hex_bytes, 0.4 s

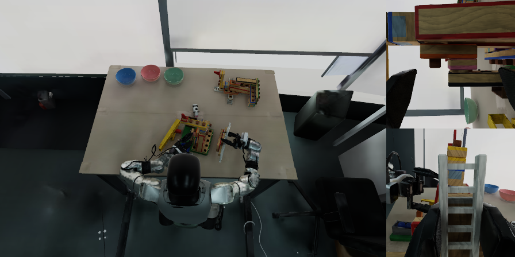R 172 949 475, -94 -21 27, 29 -8 95, 31. L 12 991 481, 71 3 71, -1 100 -4, 81. Camera 1139, 2 88 48, 100 -2 0

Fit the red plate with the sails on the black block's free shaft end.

7E37FB89883087C7EFFFF7FC7FB8537FD7F480B000
